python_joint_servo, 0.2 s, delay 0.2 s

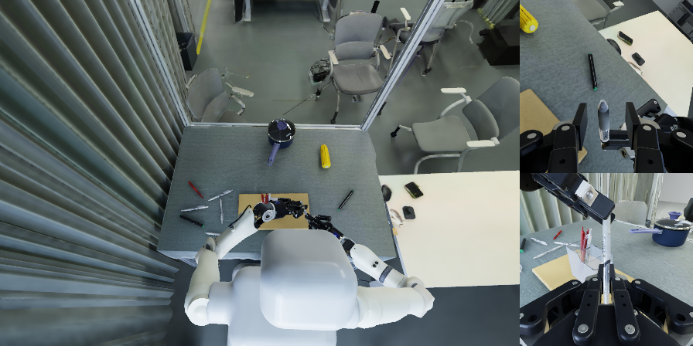R joints -7 -50 52 -105 51 1 -12, 355 -147 173, 70 69 -18, 70 -71 0, 10. L joints -30 7 -47 -101 -29 15 -49, 386 -112 238, 33 -82 -46, -67 -55 50, 38. Camera 2 47 1259, 47 3 -88, 3 -100 -2
right.servo_j([-0.118, -0.874, 0.907, -1.831, 0.887, 0.010, -0.204])
right.gripper.move(0.010)
left.servo_j([-0.517, 0.125, -0.813, -1.763, -0.505, 0.265, -0.858])
left.gripper.move(0.038)

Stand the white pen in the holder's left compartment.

right.servo_j([-0.118, -0.874, 0.906, -1.837, 0.887, 0.010, -0.198])
right.gripper.move(0.000)
left.servo_j([-0.517, 0.125, -0.813, -1.763, -0.504, 0.266, -0.858])
left.gripper.move(0.000)
